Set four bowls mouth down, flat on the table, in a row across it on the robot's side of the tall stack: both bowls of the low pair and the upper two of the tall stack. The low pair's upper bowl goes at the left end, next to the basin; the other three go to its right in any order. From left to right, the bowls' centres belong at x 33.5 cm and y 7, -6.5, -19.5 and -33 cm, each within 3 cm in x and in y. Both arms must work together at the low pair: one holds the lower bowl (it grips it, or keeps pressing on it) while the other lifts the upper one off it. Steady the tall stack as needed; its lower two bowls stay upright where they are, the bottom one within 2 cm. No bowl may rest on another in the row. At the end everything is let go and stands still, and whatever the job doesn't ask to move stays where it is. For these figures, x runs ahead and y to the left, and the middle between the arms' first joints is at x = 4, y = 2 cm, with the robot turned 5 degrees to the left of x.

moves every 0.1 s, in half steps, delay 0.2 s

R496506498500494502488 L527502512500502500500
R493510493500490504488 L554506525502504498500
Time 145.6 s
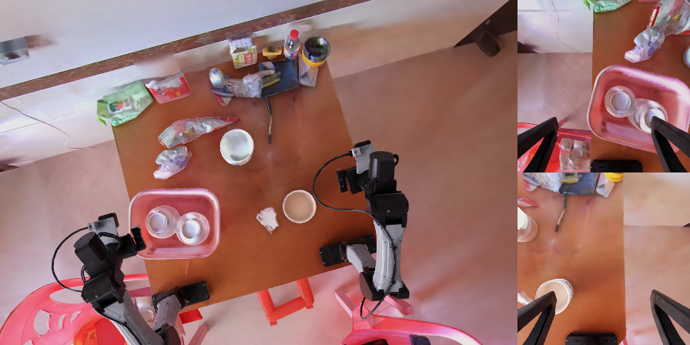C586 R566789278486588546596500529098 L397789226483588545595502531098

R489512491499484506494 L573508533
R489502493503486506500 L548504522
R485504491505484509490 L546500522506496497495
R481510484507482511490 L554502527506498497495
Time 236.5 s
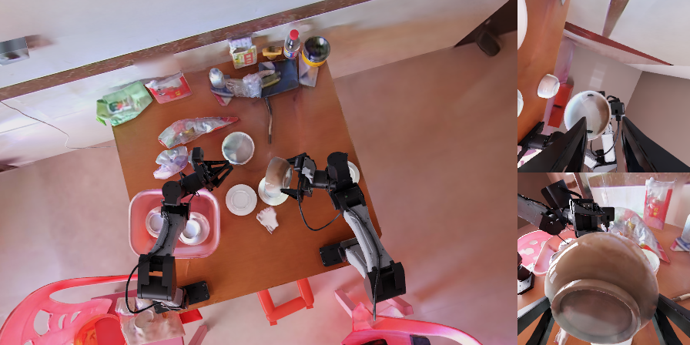C586 R515809269407534510520527594094 L473811276589501545484407534037

R556520505521484462490 L498494498
R558536507514486459490 L498492500
R556544507508488457490 L498492502
R553546509504490456490 L498492504
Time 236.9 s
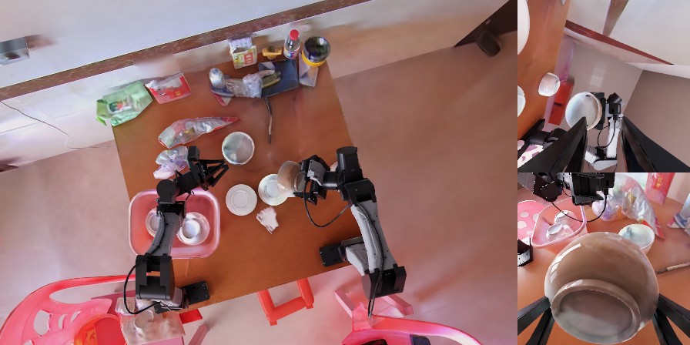C586 R525811267416555505521523595094 L471811276590502543485408535037

R552550507500492456490 L496494504
R550554504494494455490 L496496504
R544558504490494455490
R540560504490496453490
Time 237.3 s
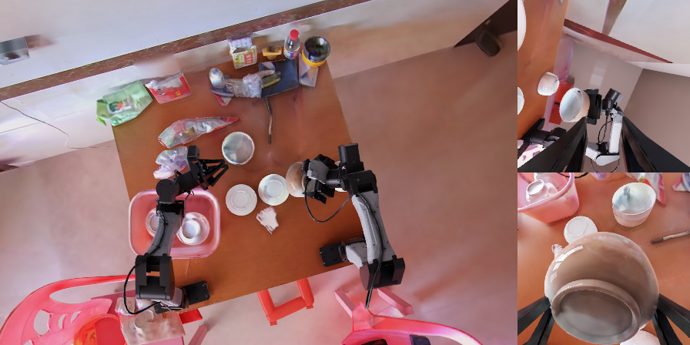C586 R533819267433574501522519596094 L471810277591501542485407535037

R532560503488496453490
R524560498486498453490
R516572499486500459490
R510582497487502463490
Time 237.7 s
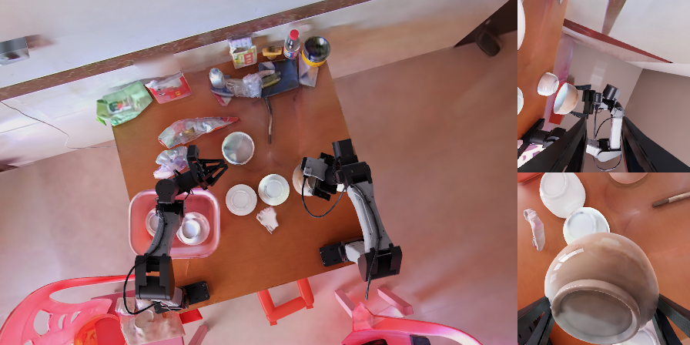C586 R539829269455589495525518595094 L470810277591501542485407535037

R509576495489504471490
R507580485486504479490
R508580477485504483490
R504576474485502487490
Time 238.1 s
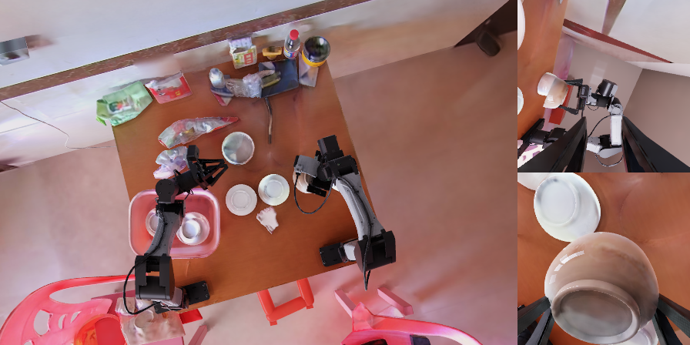C586 R540840271472596493527515595094 L470810277591501542485407534037

R502566472485502489490
R502554474487502493490
R502548472488502495490
R502542472488502497490
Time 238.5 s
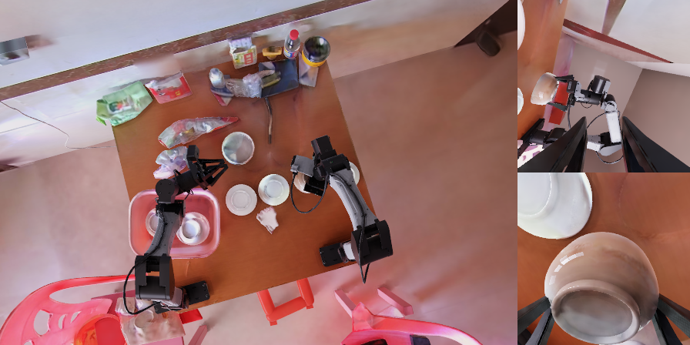C586 R540849271478597491529515595094 L470810277591501542485407534037

R503540470488500499490
R502538472488500499490
R503538470488500499490
R503538470488500499490
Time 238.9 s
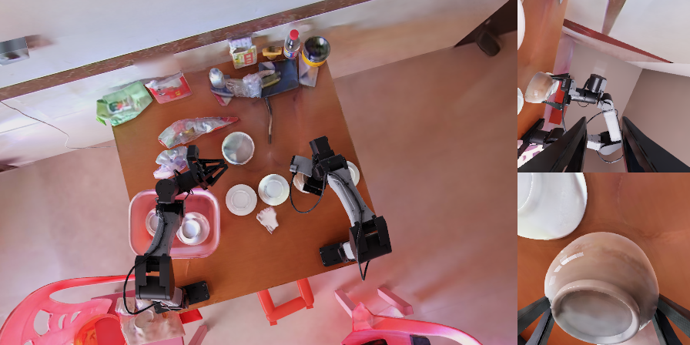C586 R541853272479598491530515594094 L470810277591501542485407534037

R503536470488500499490
R503528470488500499490
R503524470488500499490
R502520472488500499490
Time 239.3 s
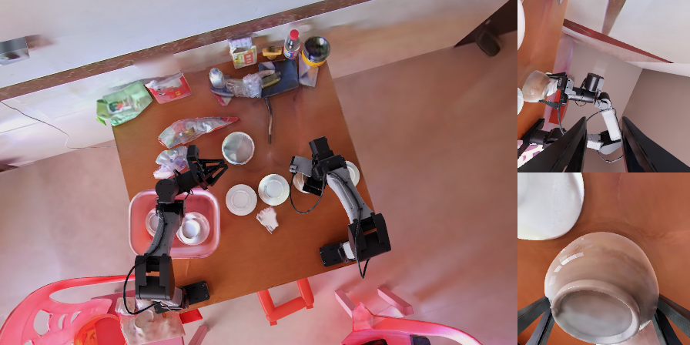C586 R541856272480598491530515594094 L470810277591501542485407534037

R502520472488500499490
R502520472490500499490
R500518472490500501490
R500516476490500501490
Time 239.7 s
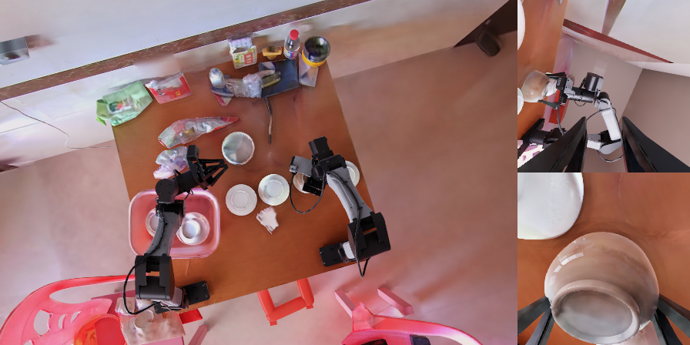C586 R541856271480598491530515594094 L470810277591501542485407534037

R500516476490500501490
R502512480492500499490
R501510486
R501506494
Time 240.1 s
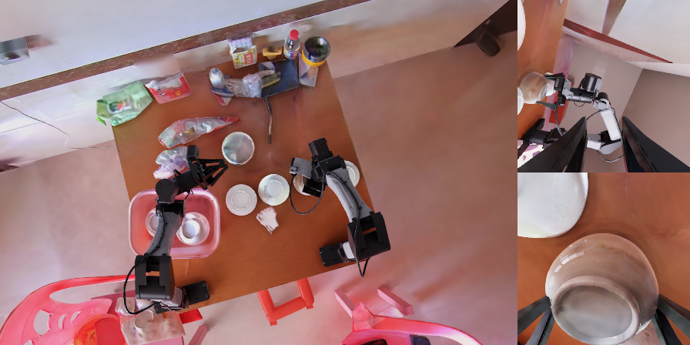C586 R541857269480597489530517594094 L470810277591501542485407535037

R500504496
R500504496
R498504496
R500504496
R500504496
R500502496
R500502498
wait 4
R500502498498500500514
R500502498498500500505
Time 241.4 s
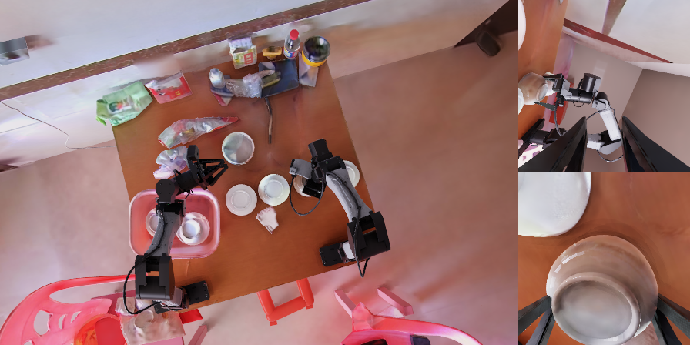C586 R541858269480597488530518594093 L470810277591501542485407535037

R500502498498500500505
R499492506
R499492508
R499492508
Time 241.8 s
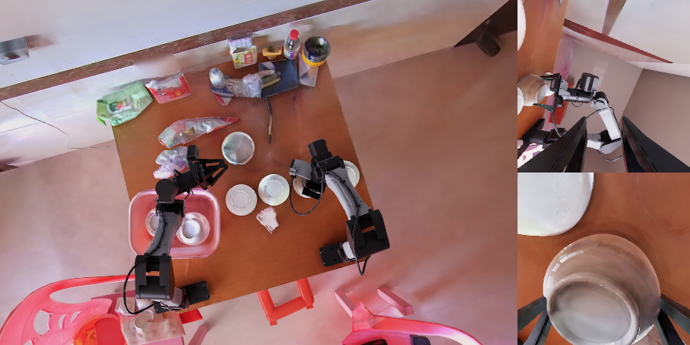C586 R541859268480597485530520593097 L470810277591501542485407535037

R497480514
R494468520
R491434529506500503500
R484404543512500503500
R486388543516500505500
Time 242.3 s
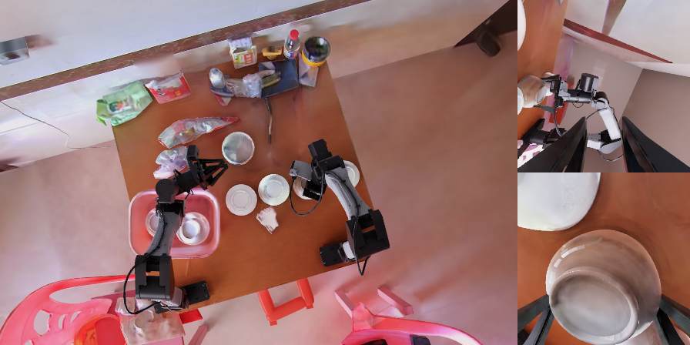C586 R541858266481596481531524592097 L470810277591501542485407535037

R491382537518500506500
R502378524520498506500
R512372521523498508500
R508404523523498508500
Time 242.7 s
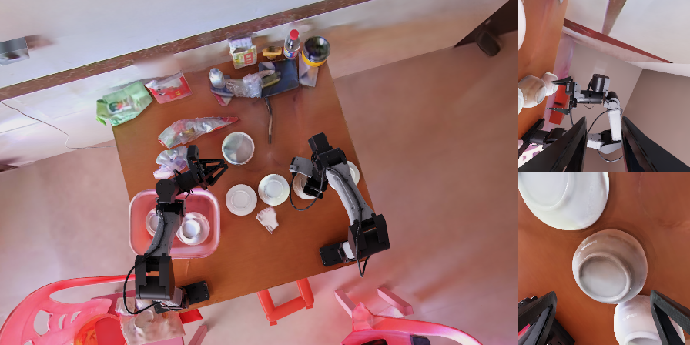C586 R541845267483596477531527591097 L470810277591501542485407535037

R503438528523498508500
R500464524518498506500
R500468520516498503500
R500468520516498503500
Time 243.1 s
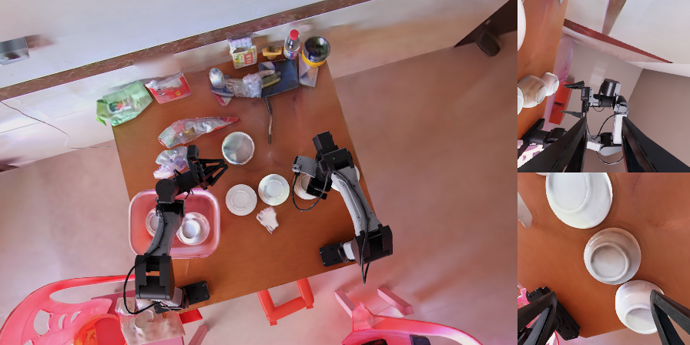C586 R542834267481596480531525592097 L470810277591501542485407535037

R500468522518498504500
R502472518516498503500
R503480512512500503500
R503490508506500501500
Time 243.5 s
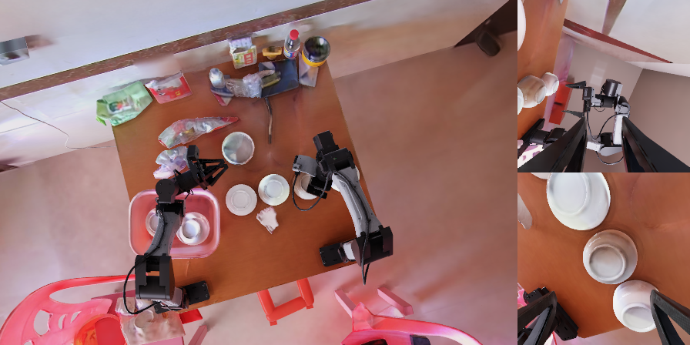C586 R542832268480597483530522593097 L470810277591501542485407535037

R502498504
hold
hold
hold
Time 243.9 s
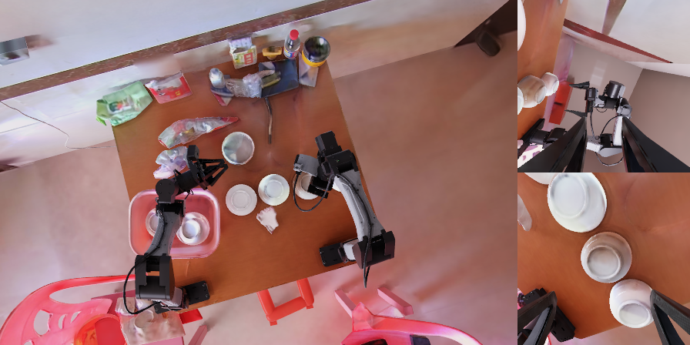C586 R542830269479597486530519594097 L470810277591501542485407535037

hold
hold
hold
hold
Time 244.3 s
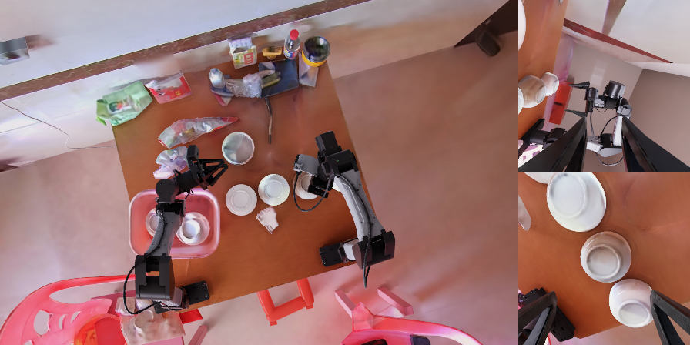C586 R542830269480597487530519594097 L470810277591501542485407535037

hold
hold
hold
hold
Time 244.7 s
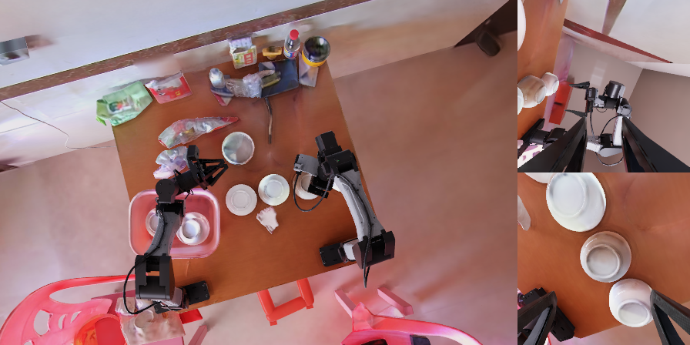C586 R542830269480597487530519594097 L470810277591501542485407535037

hold
hold
hold
hold
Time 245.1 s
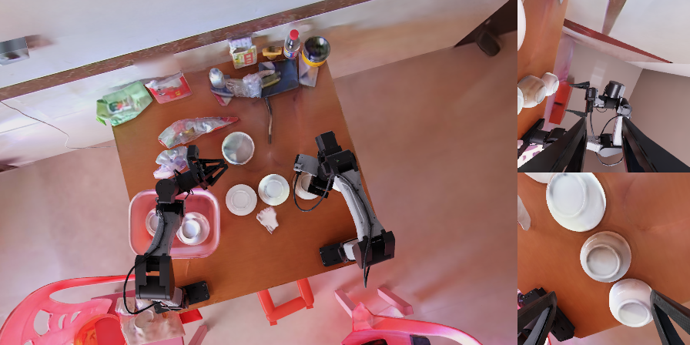C586 R542830269480597487530519594097 L470810277591501542485407535037

done
